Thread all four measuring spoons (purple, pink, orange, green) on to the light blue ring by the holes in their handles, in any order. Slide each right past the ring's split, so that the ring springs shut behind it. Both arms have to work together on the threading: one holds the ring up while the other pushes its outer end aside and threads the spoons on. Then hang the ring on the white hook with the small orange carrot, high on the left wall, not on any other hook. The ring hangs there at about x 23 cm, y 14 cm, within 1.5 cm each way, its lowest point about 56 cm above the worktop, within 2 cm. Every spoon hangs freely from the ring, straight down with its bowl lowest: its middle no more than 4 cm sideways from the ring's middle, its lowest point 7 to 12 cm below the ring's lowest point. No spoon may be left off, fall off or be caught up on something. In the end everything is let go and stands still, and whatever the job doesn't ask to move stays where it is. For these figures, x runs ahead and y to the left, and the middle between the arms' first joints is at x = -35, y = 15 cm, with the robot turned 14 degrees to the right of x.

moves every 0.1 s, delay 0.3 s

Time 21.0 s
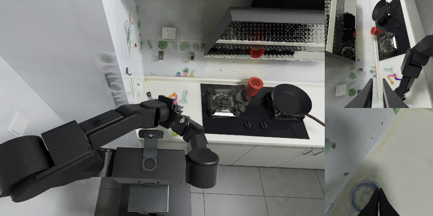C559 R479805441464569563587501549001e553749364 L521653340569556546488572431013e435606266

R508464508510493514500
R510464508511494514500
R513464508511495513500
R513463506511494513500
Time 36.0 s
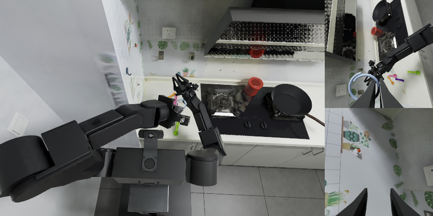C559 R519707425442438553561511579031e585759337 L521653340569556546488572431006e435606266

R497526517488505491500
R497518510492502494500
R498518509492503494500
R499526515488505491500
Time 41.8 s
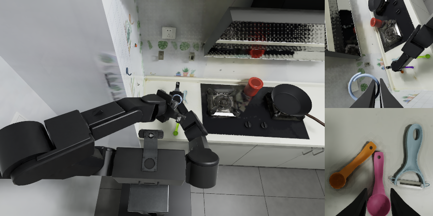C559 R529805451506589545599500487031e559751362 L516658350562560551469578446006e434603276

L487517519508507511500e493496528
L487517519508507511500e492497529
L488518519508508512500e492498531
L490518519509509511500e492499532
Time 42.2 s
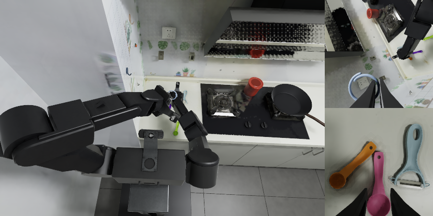C559 R529805451506589545599500487031e559751362 L512663358556562555453579460006e433601285

L492517518509510510500e492500532
L492518516509511511500e491502531
L494517516510511510500e492503532
L497517515510512508500e492504532
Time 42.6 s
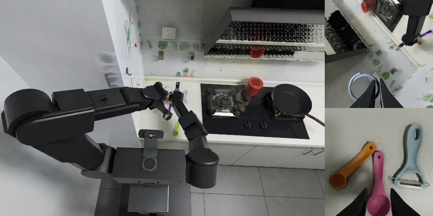C559 R529805451506589545599500487031e559751362 L508668368553561560436574481006e430601297

L498517512509512508500e492505531
L498517511509512508500e492506531
L501516509510513507500e491507530
L502516507509512505500e492508530
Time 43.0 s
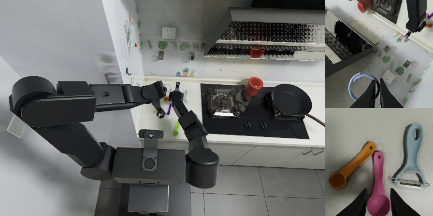C559 R529805451506589545599500487031e559751362 L507673377555556562424564509006e428602310

L503516504508513505500e492509528
L504515502508513504500e492509526
L505514501508512503500e492510525
L504514499507512503500e493510524
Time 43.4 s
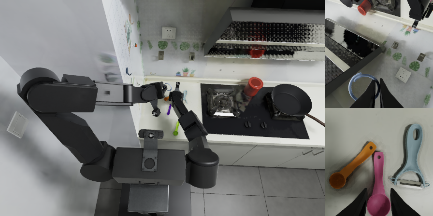C559 R529805451506589545599500487031e559751362 L507677382560551561422554532006e426604321

L505513497506512502500e493510522
L504512497506511502500e493509520
L504512496505510502500e494509519
L503511495505508501500e495509516
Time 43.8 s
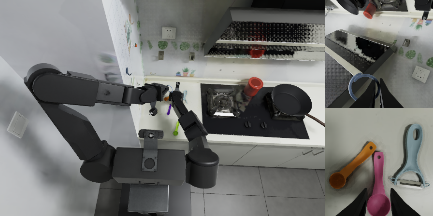C559 R529805451506589545599500487031e559751362 L510681383569545557427544553006e424608330

L504508494504508500500e495508514
L503508493503508501500e495507512
L502506495502506500500e496506509
L502506495501504500500e497505507
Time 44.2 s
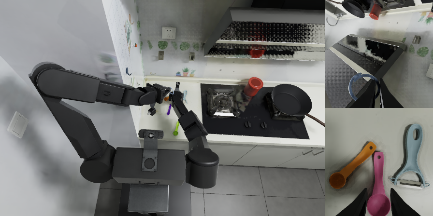C559 R529805451506589545599500487031e559751362 L512684383576541551435536567006e423611337

L500505495e498503505
L500504495e498502503
L500501496
L500501496
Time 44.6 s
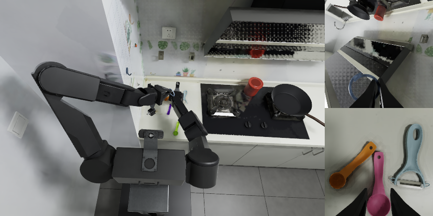C559 R529805451506589545599500487031e559751362 L513685382578540548439534572006e422612340

L500501496
L500502496
L500502497
hold
hold
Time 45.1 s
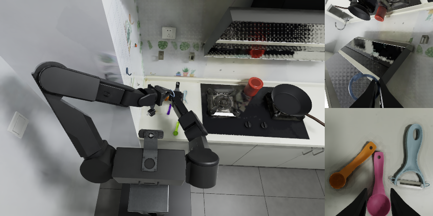C559 R529805451506589545599500487031e559751362 L513685381579540547439534572006e422613340

hold
hold
R501500501500501500519
R501500502500501500519
R500500503500501500511
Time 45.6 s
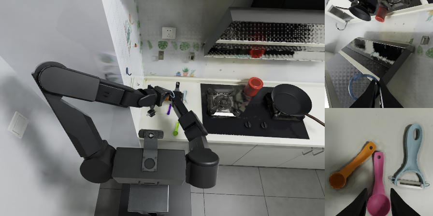C559 R529805451506589545599500487031e559751362 L513686381579540547440534572006e422613341

R501500504
R501499504
R502498504499502500500
R501499503
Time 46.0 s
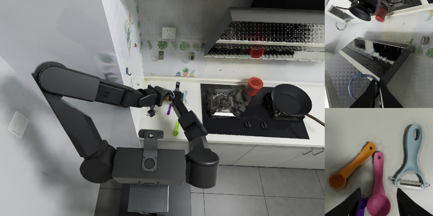C559 R529805452506589545599500487049e558751362 L513686381579540547440534572006e422613341

R500499503
hold
hold
hold
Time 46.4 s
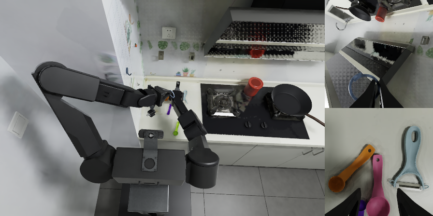C559 R530805453507589545599500486049e558750363 L513686381579540547440534572006e422613341

hold
hold
hold
hold
hold
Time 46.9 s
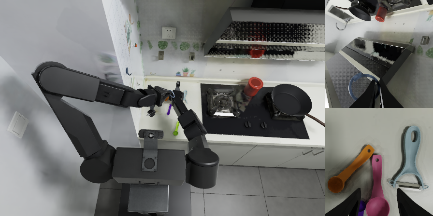C559 R530805453507589544599500485049e558750363 L513686381579540547440534572006e422613341

hold
hold
R499500500500499500500
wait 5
R500504501500499500495
R500508501500499500495
R501516500500500499492
R499519499500500500492
R498518497498500500492
R501516498498500500492
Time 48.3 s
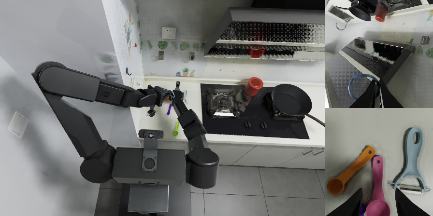C559 R530806454506589546599500487044e557750363 L513686381579540547440534572006e422613341

R501513499499500500495
R502510500
R500507499
R500507499
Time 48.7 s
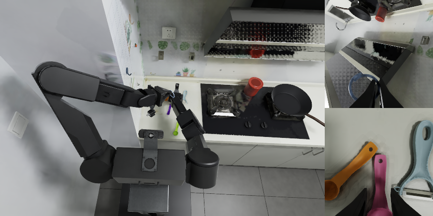C559 R529812454506589545599500488031e555750364 L513686381579540547440534572006e422613341

R500507500
R500508499
R500506499
R500505499
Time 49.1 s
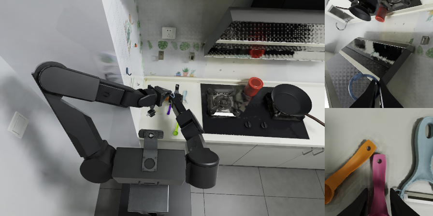C559 R529816454506589545599499488030e553749364 L513686381579540547440534572006e422613341

R500504499
R500504498
R500504497499500500495
R500504497499500500495
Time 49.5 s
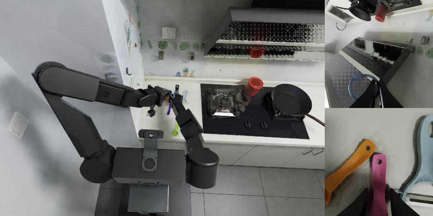C559 R529816454506589546599499488030e553749365 L513686381579540547440534572006e422613341

R500504497499501500492
R501503498499501500492
R501503498499500500492
R502502499500500500492
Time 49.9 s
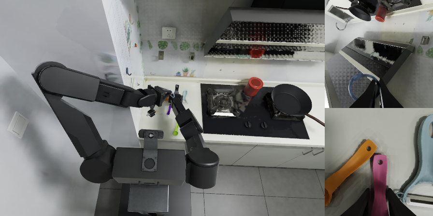C559 R529816454506589546599500488023e552749365 L513686381579540547440534572006e422613341

R503502499500501500495
R503501500500500500495
R502500500500500500506
R503500500
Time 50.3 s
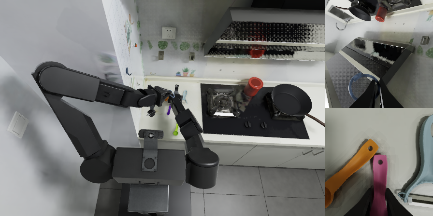C559 R528816454506589546599500488020e552749365 L513686381579540547440534572006e422613341

hold
hold
hold
R500498500
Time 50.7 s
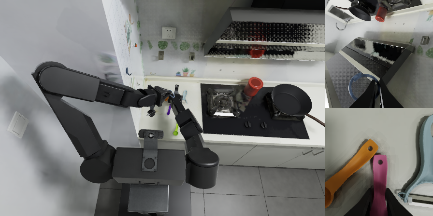C559 R528816454505589545599500488020e552749365 L513686381579540547440534572006e422613341

R500496500
R499485501
R499477501
R501465500504494499500
R503459495505491499500
R505456488507486498500
R503454484508483498500
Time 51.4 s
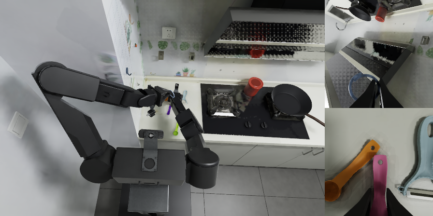C559 R528811453504590543599501488020e555749364 L513686381579540547440534572006e422613341

R501451481509480499500
R501451479509479499500
R502451478508480498500
R502453476508480498500
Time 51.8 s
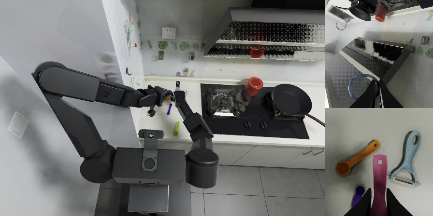C559 R530797448498588548600499506020e569751358 L513686381579540547440534572006e422613341

R501453476508480499500
R503455475507480498500e538480490
R504455475507481498500e537476492
R505454476507481497500
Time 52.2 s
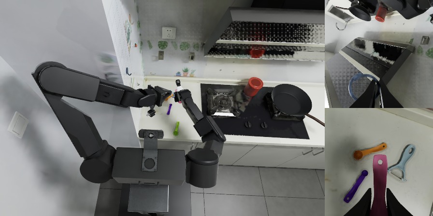C559 R531777439483583553593495537020e586748351 L513686381579540547440534572006e422613341

R503448479509480498500
R503449478509480498500
R506452477508482497500
R507452478508482498500
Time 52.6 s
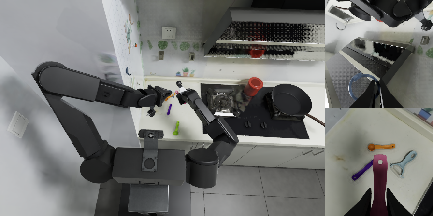C559 R531763428470581551579491561020e598740347 L513686381579540547440534572006e422613341

R505451478508481498500
R507452479508482497500e524463495
R506452478508482498500e523462495
R508455477508482496500
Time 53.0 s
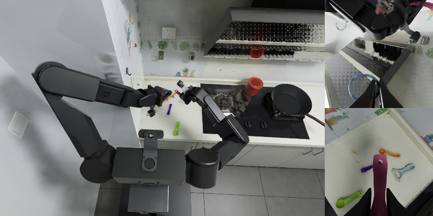C559 R532748420459578547561486578020e607731345 L513686381579540547440534572006e422613341

R506459476507482497500
R505458477507482497500
R507457478507483497500
R507455479507483498500e512463496
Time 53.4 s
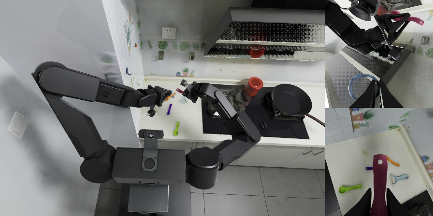C559 R534730411447575541538478590020e614718343 L513686381579540547440534572006e422613341

R508457480507483497500e511460496
R510460480507484496500
R509462482505484497500
R509463481505484497500
